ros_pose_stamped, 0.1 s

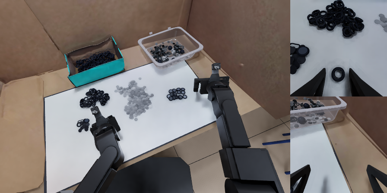R 604 -279 77, 84 -10 -53, -3 -99 14, 99. L 412 211 24, 64 36 -68, 48 -88 0, 41. Base. Camera 216 23 590, 50 0 -87, 0 -100 0
right_pose: {position: {x: 0.6044, y: -0.2788, z: 0.0774}, orientation: {x: 0.874, y: 0.022, z: 0.481, w: 0.070}}
right_gripper: {position: 0.0992}
left_pose: {position: {x: 0.4120, y: 0.2114, z: 0.0241}, orientation: {x: -0.887, y: -0.227, z: -0.389, w: 0.102}}
left_gripper: {position: 0.0413}
base: {forward: 0.0000, left: 0.0000, turn_left: 0.000}

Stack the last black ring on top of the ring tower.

right_pose: {position: {x: 0.6044, y: -0.2789, z: 0.0775}, orientation: {x: 0.873, y: 0.022, z: 0.481, w: 0.070}}
left_pose: {position: {x: 0.4086, y: 0.2077, z: 0.0396}, orientation: {x: -0.889, y: -0.231, z: -0.381, w: 0.101}}
left_gripper: {position: 0.0417}
base: {forward: 0.0000, left: 0.0000, turn_left: 0.001}
